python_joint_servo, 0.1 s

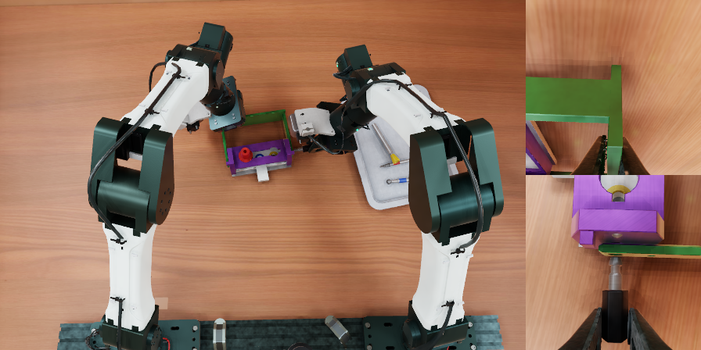R joints 14 125 87 -52 -30 -87, 376 -76 33, -9 49 -86, 98 17 -1, 14. L joints -16 131 102 -53 17 -115, 440 79 35, 5 -31 -95, 99 15 0, 5. Camera 17 19 892, 33 1 -95, -2 -100 -2
right.servo_j([0.236, 2.183, 1.525, -0.899, -0.527, -1.512])
right.gripper.move(0.014)
left.servo_j([-0.279, 2.293, 1.789, -0.933, 0.295, -2.012])
left.gripper.move(0.005)

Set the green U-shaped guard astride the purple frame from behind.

right.servo_j([0.231, 2.191, 1.538, -0.911, -0.529, -1.510])
right.gripper.move(0.000)
left.servo_j([-0.281, 2.283, 1.787, -0.931, 0.287, -2.022])
left.gripper.move(0.000)
